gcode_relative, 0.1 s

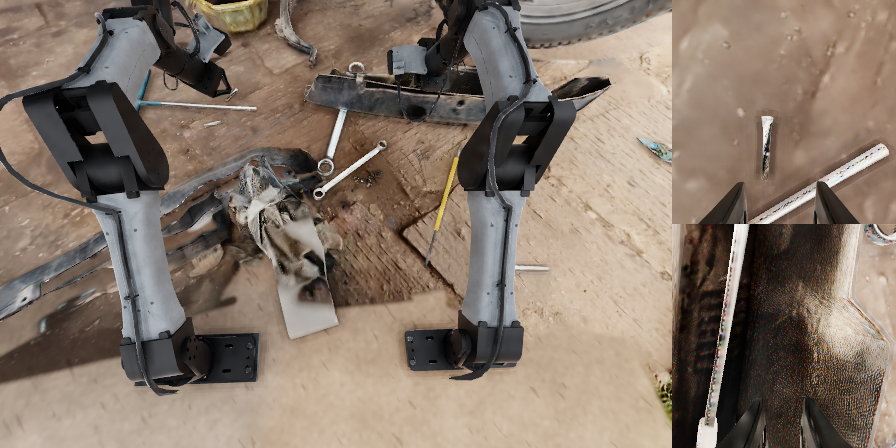R 594 -213 78, 36 22 -90, 92 5 38, 20. L 607 255 62, 43 -28 -86, -56 -83 -1, 34. Camera 55 1 598, 33 -3 -94, -3 -100 2

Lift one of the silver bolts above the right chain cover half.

T1 G91 G1 X0.0 Y0.0 Z0.0 A0.0 B0.0 C0.0 S19.7
T2 G91 G1 X0.0 Y-0.1 Z-3.1 A0.0 B0.0 C0.0 S34.3
